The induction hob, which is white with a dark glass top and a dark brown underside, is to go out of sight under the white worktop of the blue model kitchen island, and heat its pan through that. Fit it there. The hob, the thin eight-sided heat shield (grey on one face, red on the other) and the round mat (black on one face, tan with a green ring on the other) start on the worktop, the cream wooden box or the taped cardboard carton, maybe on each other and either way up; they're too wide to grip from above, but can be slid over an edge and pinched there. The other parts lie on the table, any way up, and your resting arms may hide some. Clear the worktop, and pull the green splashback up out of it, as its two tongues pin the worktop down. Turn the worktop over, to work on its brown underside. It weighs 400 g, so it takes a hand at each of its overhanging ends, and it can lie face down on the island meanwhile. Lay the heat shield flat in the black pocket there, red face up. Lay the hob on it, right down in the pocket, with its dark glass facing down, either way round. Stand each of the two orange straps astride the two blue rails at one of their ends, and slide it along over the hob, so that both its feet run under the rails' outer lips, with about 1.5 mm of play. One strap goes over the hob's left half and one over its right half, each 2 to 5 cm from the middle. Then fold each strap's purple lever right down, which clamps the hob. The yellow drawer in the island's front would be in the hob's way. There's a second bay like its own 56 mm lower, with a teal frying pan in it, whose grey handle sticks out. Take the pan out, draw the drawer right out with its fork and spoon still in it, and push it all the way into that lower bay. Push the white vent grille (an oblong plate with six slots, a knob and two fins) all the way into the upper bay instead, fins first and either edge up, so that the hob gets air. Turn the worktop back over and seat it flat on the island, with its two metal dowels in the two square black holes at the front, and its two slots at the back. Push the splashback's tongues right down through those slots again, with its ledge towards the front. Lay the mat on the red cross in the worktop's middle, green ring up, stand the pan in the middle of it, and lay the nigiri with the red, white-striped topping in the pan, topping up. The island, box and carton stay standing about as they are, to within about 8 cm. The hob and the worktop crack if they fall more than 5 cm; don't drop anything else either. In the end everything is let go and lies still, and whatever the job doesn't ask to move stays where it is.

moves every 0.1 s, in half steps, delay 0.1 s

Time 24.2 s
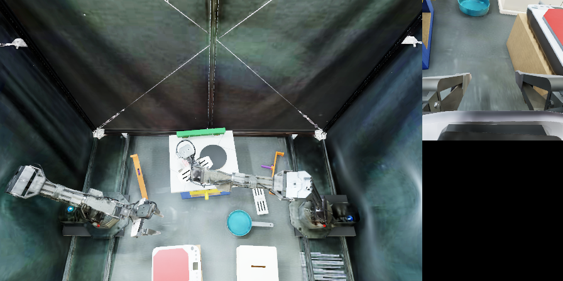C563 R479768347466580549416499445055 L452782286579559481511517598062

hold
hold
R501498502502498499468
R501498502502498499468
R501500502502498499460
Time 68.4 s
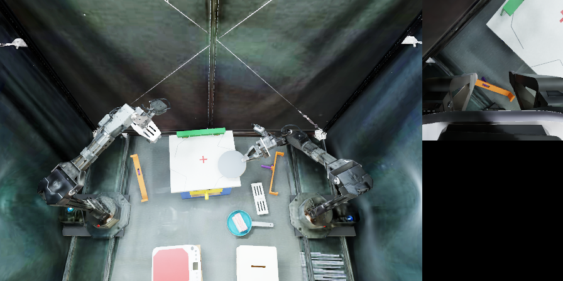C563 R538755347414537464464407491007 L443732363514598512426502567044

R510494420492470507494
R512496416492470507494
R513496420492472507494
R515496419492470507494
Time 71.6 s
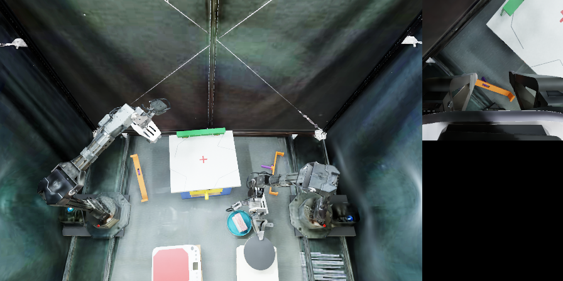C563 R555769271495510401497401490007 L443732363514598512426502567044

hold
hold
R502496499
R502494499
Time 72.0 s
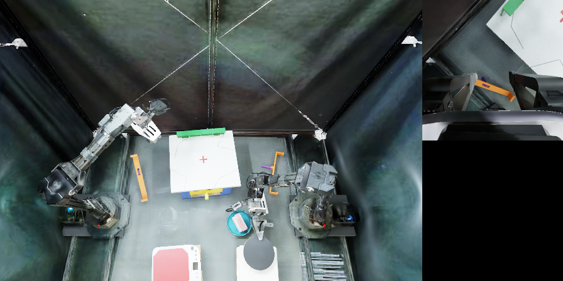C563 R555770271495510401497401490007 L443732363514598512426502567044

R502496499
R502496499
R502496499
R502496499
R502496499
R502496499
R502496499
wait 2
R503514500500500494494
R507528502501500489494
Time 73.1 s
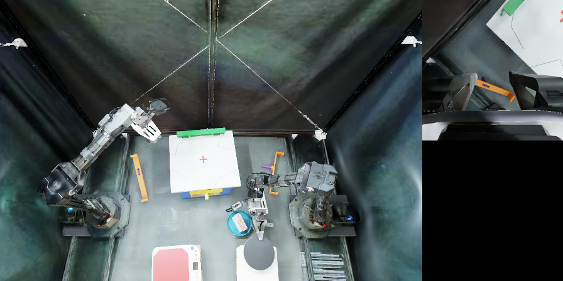C563 R555770271495510401497401491007 L443732363514598512426502567044

R507538502501500489494
R507538502499500490494
R506530500500500494514
R504520502
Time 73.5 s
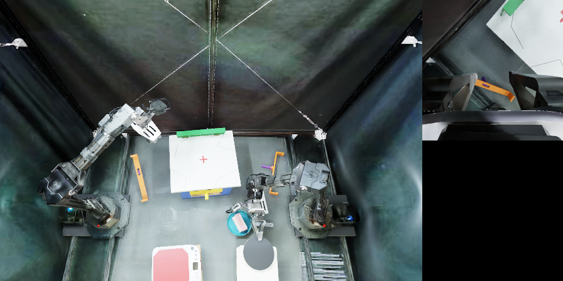C563 R555775271496510401492401490008 L443732363514598512426502567044

R504512502500502497512
R503508500
R501506502500502500513
R501506502500500500512
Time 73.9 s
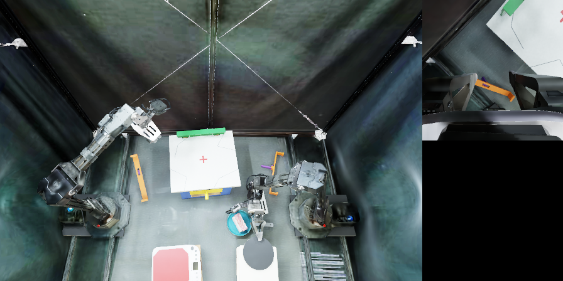C563 R556777271496510401491401490022 L443732363514598512426502567044

R503504513500500497510
R504502520
R504498526
R500498521
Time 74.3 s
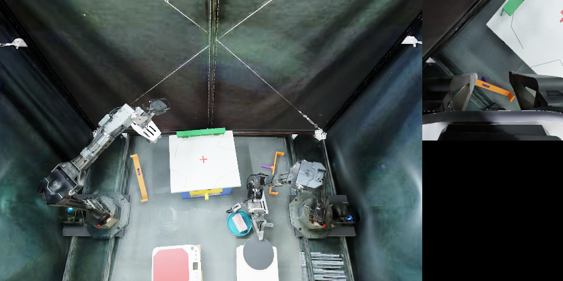C563 R556777273496510401491401490033 L443732363514598512426502567044

R497498518
R497498518
R497498518
R500498518
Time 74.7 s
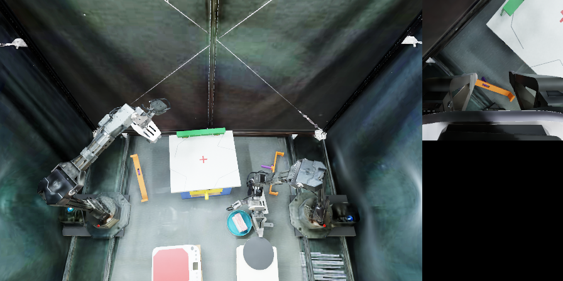C563 R557777275496510401491401490034 L443732363514598512426502567044

R497498518
R497498518
R498500513
R498500510
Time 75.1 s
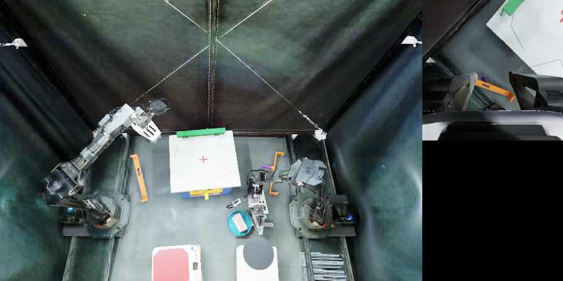C563 R557777277496510401491401491034 L443732363514598512426502567044

R498500507
R497500505
R497500505
R497500505
R497500505
R497500505
R497500505
R498500504
hold
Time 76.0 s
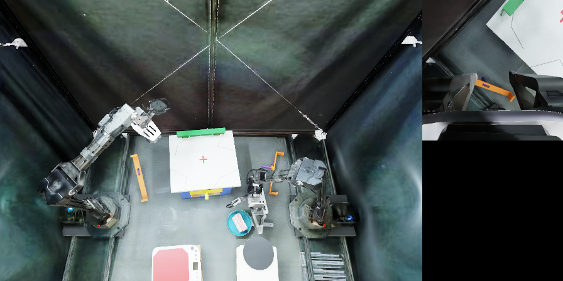C563 R556777278496510401490401490034 L443732363514598512426502567044

hold
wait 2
R500496516 L503506503513510500500
R502492530 L505512509524520498500
R504480523505500506500 L508518509533530498500
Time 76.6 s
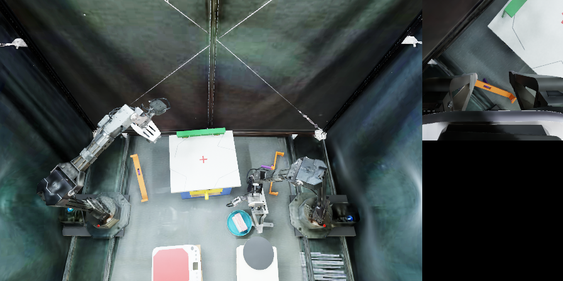C563 R556776280496510401490401490034 L443732364515598516427500568044

R505468506509500511500 L514522507533532498500
R507460486512498514500 L515522505534532500500
R510458475512498514500 L514522507534532500500
R514460464512498511500 L514522507536532498495
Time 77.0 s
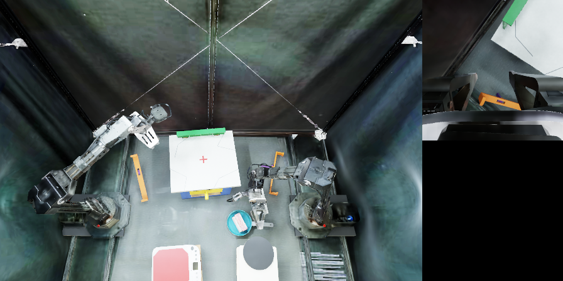C563 R556771282494515401496401485034 L444736366520592533439486578044

R513460457512498511500 L512522505536532498495
R512460453509498511500 L514522507534532500495
R511462454510498512500 L515522505534532500500
R512462453509498511500 L515524505534530500500
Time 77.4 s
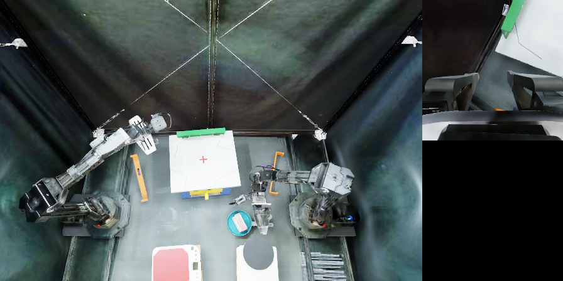C563 R558765276494522403503403478034 L444739369529583547454469583038

R512462453509500511500 L517522504534530500500
R511464451508500512500 L517524504534532500500
R509464452508500512500 L518524503534532500500
R509466452508500512500 L515524503536530498495
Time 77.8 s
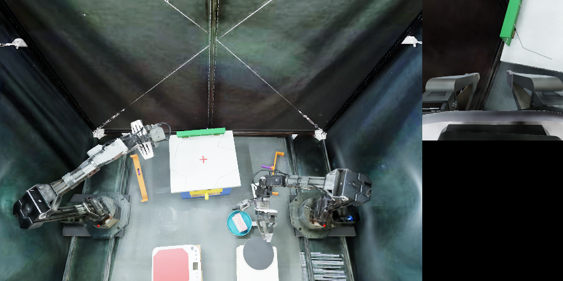C563 R559758268492527404510405472034 L446742371540571558468452581038

R509466452508500512500 L514526504534528500495
R512466453508500512500 L514526504534528500495
R512466453506500510500 L512526505534526500500
R511464454506500510500 L512526505537526500500
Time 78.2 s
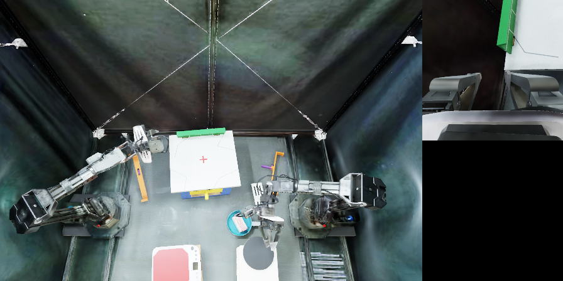C563 R561752261490532406517407467034 L448745372551557564481435573032

R508466454506500510500 L513528502535526501500
R508464454508500512500 L513528502535524501500
R505462454507500515500 L513526502534524500500
R505460454507500515500 L513528500535524501495
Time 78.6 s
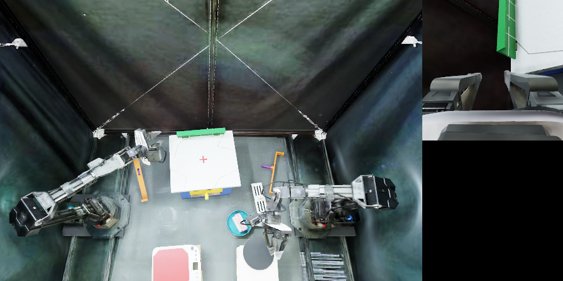C563 R563747254488536408522410462034 L450748374562541567491419559031

R503458455507500515500 L514530498535524501495
R505458456507500515500 L513530500533520498500
R503460458507500515500 L513530500533520498500
R503462461505500515500 L514530498534522500500
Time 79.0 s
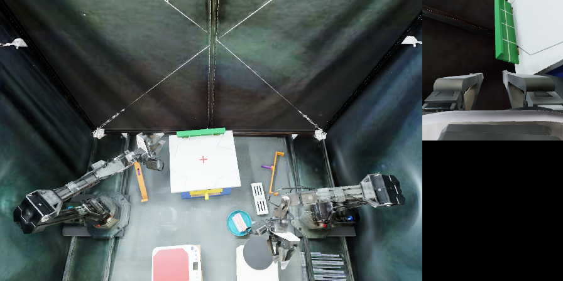C563 R565741246485540410529414457034 L452750375572526564499408538027

R502464462506500513500 L514528498534522500500
R501468465505502512500 L516528500534522500500
R501470467503502510500 L517526498536522498500
R501474473502500509500 L523524502530518498500
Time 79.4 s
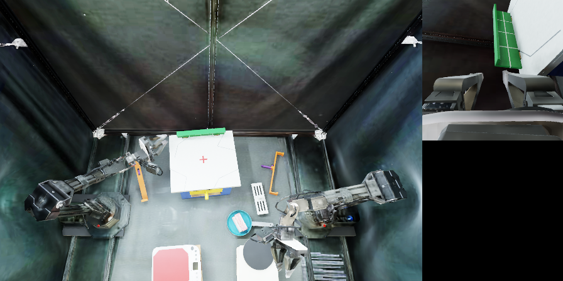C563 R566735240481542411535418454034 L456753376582509557503401512027

R499478480502500509500 L522522505523514499500
R497484484 L520516504514510498500
R498488489 L516508510507506499500
R497490490 L515506511
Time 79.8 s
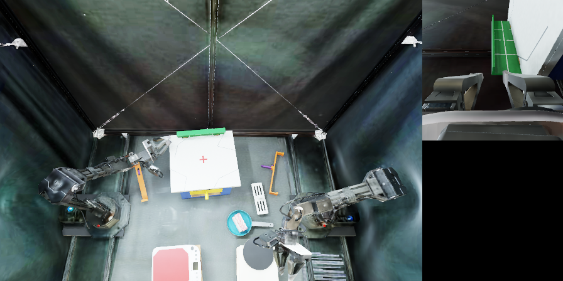C563 R567733238480543412537420453034 L459755376586503551503400501027

R496490493 L513504512
R497490490 L513504510
R498492491 L514506507
R498492491500500503500 L517506504
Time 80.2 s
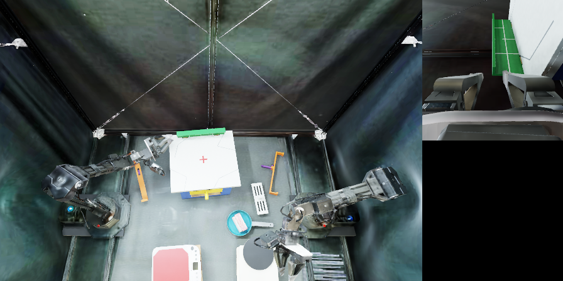C563 R567733237480543412537420453034 L461755379586502551503400500027

R498490491 L518504503
R496492493 L514504501
R496494493 L510506499
R495494494 L506506498
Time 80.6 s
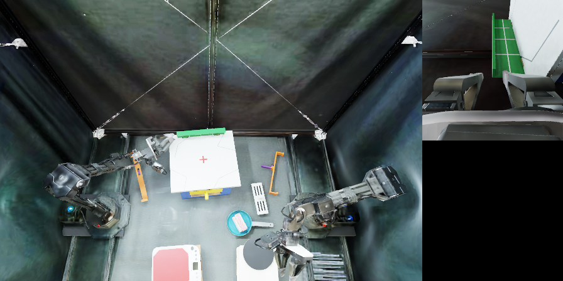C563 R567732237480543412538421452034 L462755380586502551503400500027

R495494494 L506506498
R495494494 L506504498
R496494493 L506504498
R496494493 L506504498
R496496495 L506504498
R496498495 L506504498
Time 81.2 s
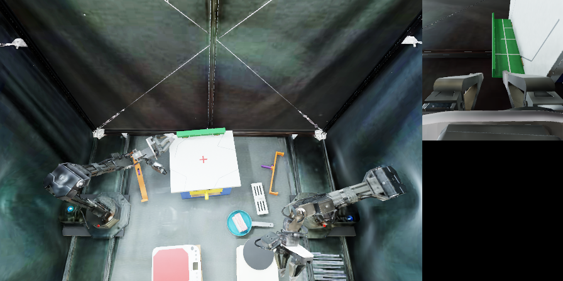C563 R567732237479543412538421453034 L462756380586502551503400500027

R496498495 L505504496
R496498495 L503504497
R496498495
R497496497
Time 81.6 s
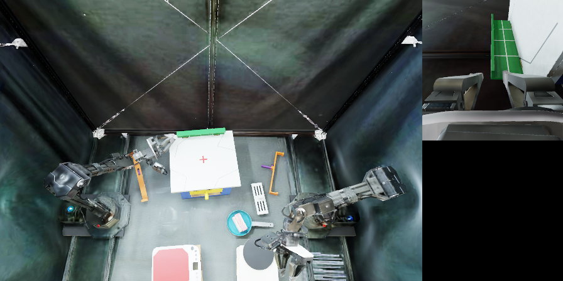C563 R567732237479543412538421453034 L463756379586502551503400500027

R497498497
hold
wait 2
L511500507
L519500513
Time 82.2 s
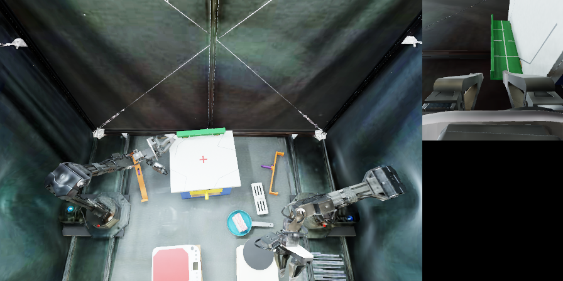C563 R566731236479543412539421453034 L463756379586503551503400501027

L523498515
L518498511
L515498511
L515498511
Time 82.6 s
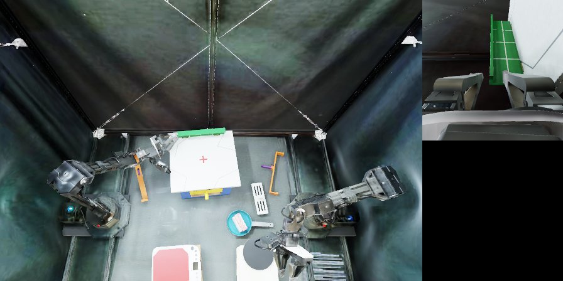C563 R566731236479543412538421453034 L466756381586503551503400501027

L515496511
L516496510
L512496511
L508498506
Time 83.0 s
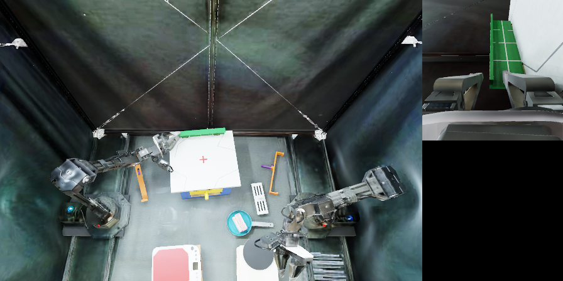C563 R566731236479542412538421453034 L469756383586503551503400501027

L504498505
L503496503
L501496502
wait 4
L501498502502500499484
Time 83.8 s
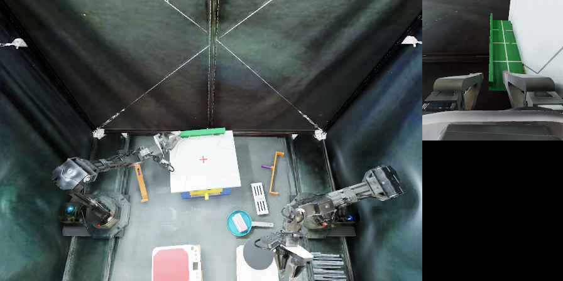C563 R566731236479542412538421453034 L470756383586503551503400501027

L501496502502500499484
L500498500502500499480
L500498500500500500488
hold
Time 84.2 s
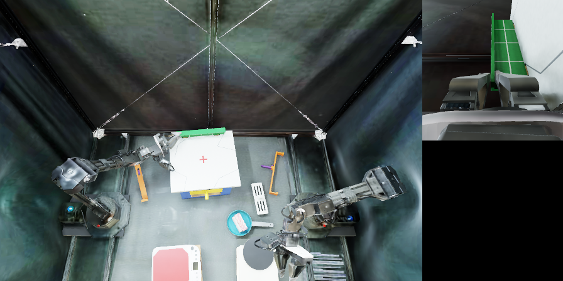C563 R566731236479542412538421453034 L470756384586502551502400500005

hold
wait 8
L499476498
L499452498
L499434498
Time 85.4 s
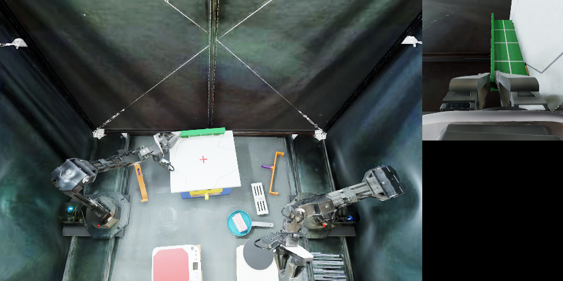C563 R566731236479542412538421453034 L470755384586504551504400501005

L499420498
L495420485499508496496
L495430473493516498496
L489452454486526502496
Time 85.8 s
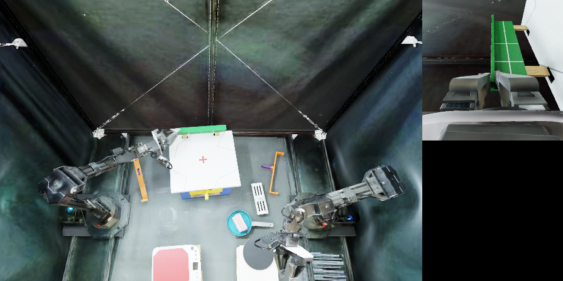C563 R566731236479542412538421453034 L470744381588504548503400504005

L483470443481532506496
L480486433481534508496
L477494427479536510496
L478500422478536511496
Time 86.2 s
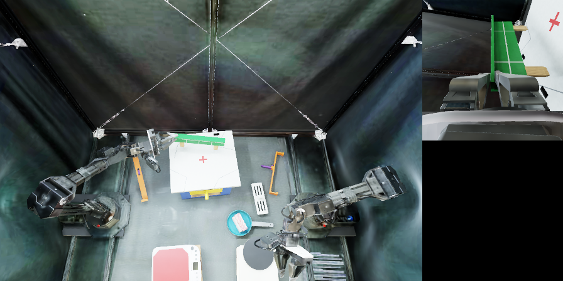C563 R566731236479542412538421453034 L468739370595512529507402517005

L476506423478536514496
L484504451487522509496
L482506452485522510496
L479508442481526511496
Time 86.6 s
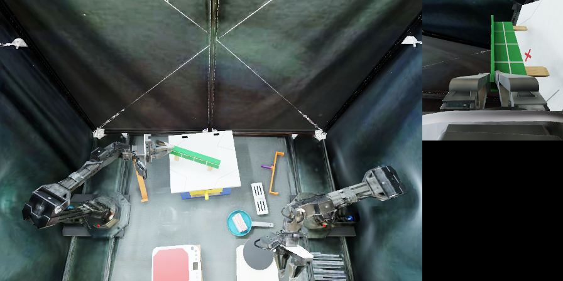C563 R566731236479542412538421453034 L465740358598520508518405527005

L483504459485518507496
L482506455485520510496
L480510443480524514496
L483506459485518510496
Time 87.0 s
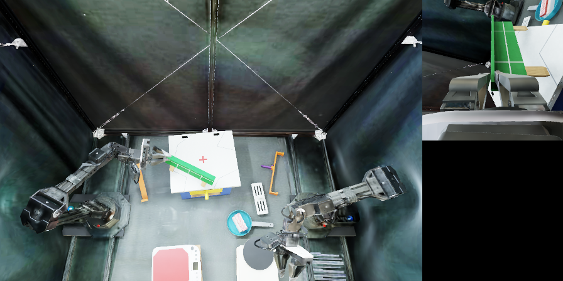C563 R566731236479542412538421453034 L463742347596527492528410533005

L481506456484520511496
L479512447479524515496
L483508462485518510496
L482510457484520511496
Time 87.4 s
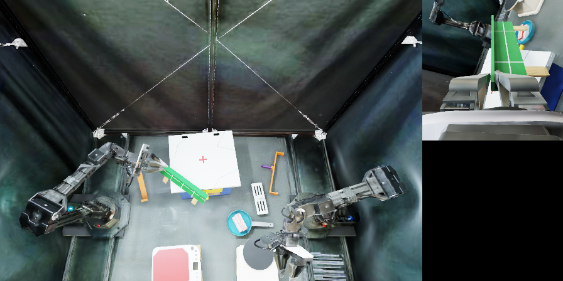C563 R566731236479542412538421453034 L459744338591534475541417537005

L479512447479524515496
L474518433476530521496
L472518427476532521496
L473520423474534522496
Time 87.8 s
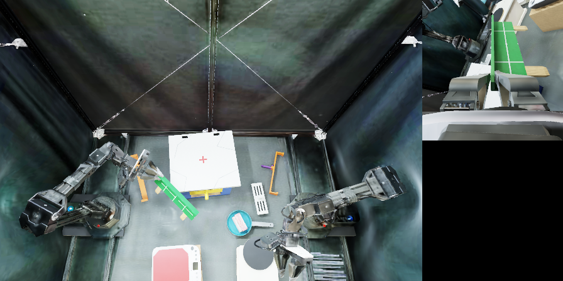C563 R566731236479542412538421453034 L455747327582539458555427540005

L472522424474534522496
L472526424475534524496
L469530424474534525496
L469536424474532525496
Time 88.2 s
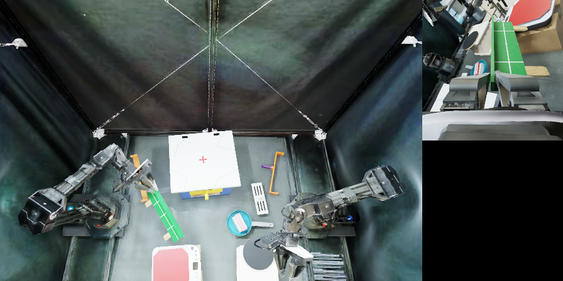C563 R566731236479542412538421453034 L450751314566543438572440535005

L469540424475532526496
L479528447482522518496
L478534450483522517496
L477542446481524521496
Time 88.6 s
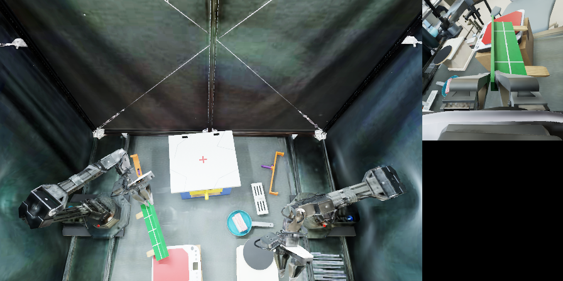C563 R566731236479542412538421453034 L446756303548543424584454527005

L480536452484520519496
L480544452484520521496
L478554450485522523496
L481550453487520522496
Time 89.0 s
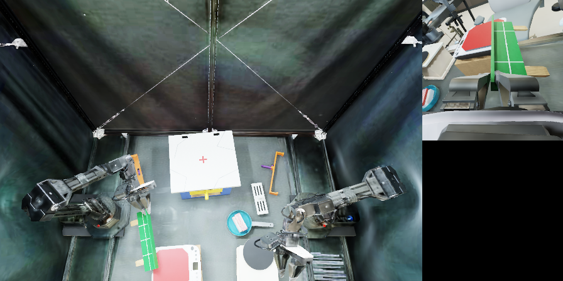C563 R566731236479542412538421453034 L442764294531542415593468517005

L485556455490518522496
L489564457491516523496
L491574452491518523496
L493552467493512516496
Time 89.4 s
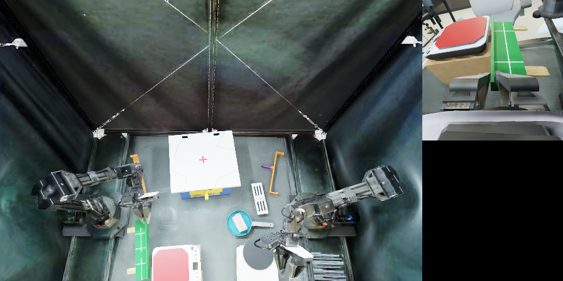C563 R566731236479542412538421453034 L440773288517542411597480509005

L498554470496510517496
L500564469496508520496
L502576462495512522496
L499554472496508517496
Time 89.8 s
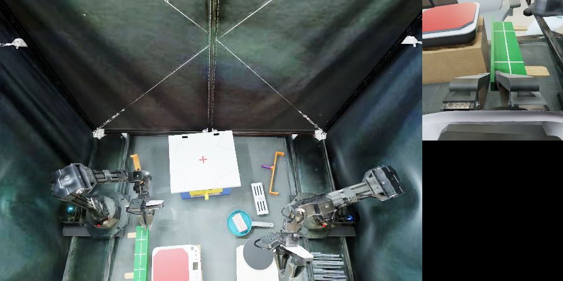C563 R566731236479542412538421453034 L440784283506543410600491503005

L500556479496506511496
L504558486497502508496
L502552487498502507496
L502544490
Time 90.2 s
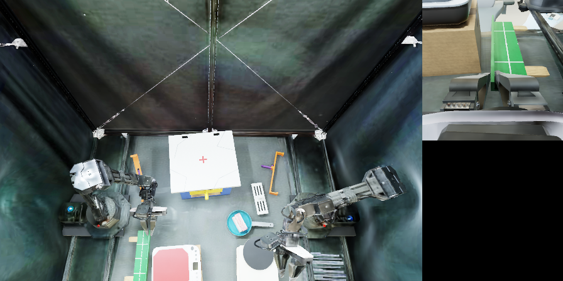C563 R566731236479542412538421453034 L440794280500542409600499499005

L500540494
L500536497
L500528497
L499522498
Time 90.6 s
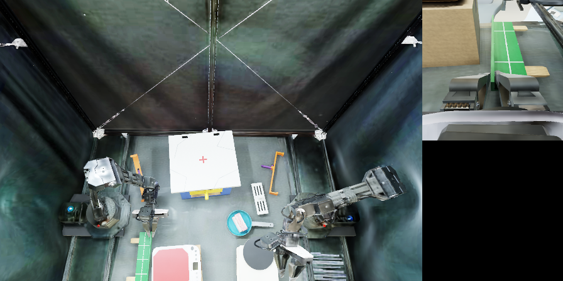C563 R566731236479542412538421453034 L441801279499543410600501499005

L497518497
L497516497
L499516496
L497516497
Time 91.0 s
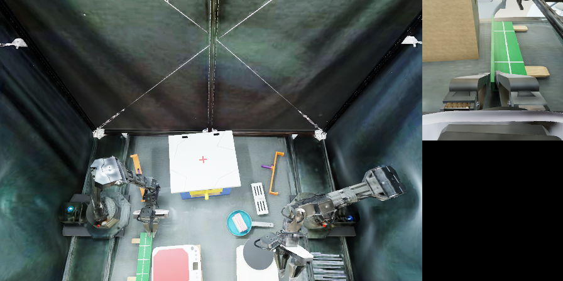C563 R566731236479542412538421453034 L441805279499543410600501499005

L497512497
L497508497
L496502498
hold
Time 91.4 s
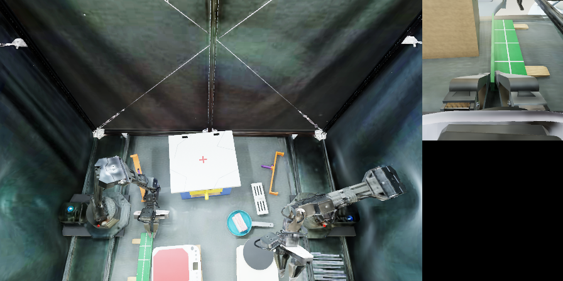C563 R566731236479542412538421453034 L441806279499542409600501499005

L496502498
L496502498
L496502498
L496502498
L496502498
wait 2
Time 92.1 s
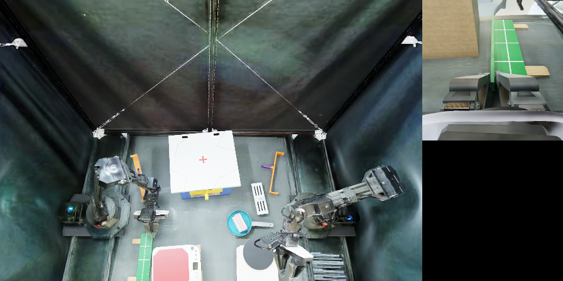C563 R566731236479542412538421453034 L441806279499542409600500499005

R493508529497508500500 L497502497498500501514
R487520556493518498500 L497500497498500501508
R487522553493516498500 L497500500499500498505
R488524557490518498500 L496498498499500498510
R488526563489520496500 L497498497499500498511
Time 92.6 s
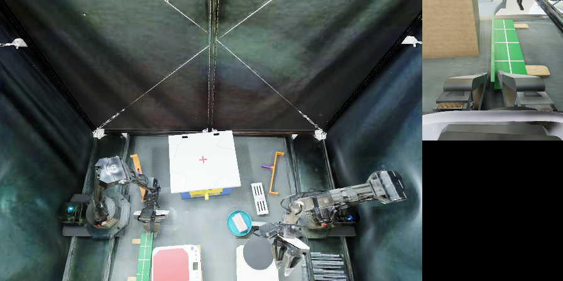C563 R564733243473540412534419453034 L441806279499542409600500499015

R490522553492518497500 L496498498498502501507
R489524554490518498500 L495484525
R493526559487518498500 L495472552
R490522553490516498500 L497474552
